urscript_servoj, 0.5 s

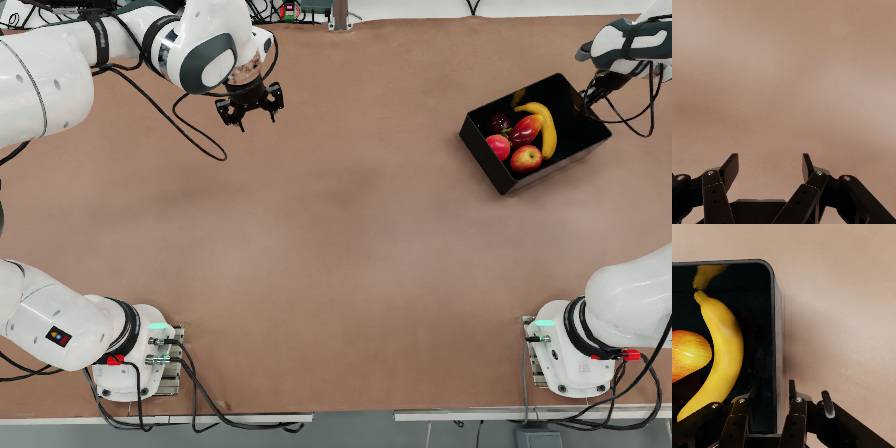R joints -14 26 -1 -112 5 136 -43, 592 -662 80, -3 6 -100, 44 -90 -6, 32. L joints -29 2 -6 -121 1 123 -56, 446 210 244, -1 0 -100, 33 -94 0, 70. Camera -95 22 1034, 34 1 -94, -1 -100 -1
servoj([-0.2417, 0.4619, -0.0100, -1.9479, 0.0822, 2.3753, -0.7518]) # right
rq_move(164) # right
servoj([-0.5147, 0.0416, -0.1133, -2.1067, 0.0136, 2.1480, -0.9737]) # left
rq_move(55) # left

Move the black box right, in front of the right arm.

servoj([-0.2465, 0.4273, -0.0040, -1.9627, 0.0799, 2.3575, -0.7490]) # right
rq_move(163) # right
rq_move(56) # left
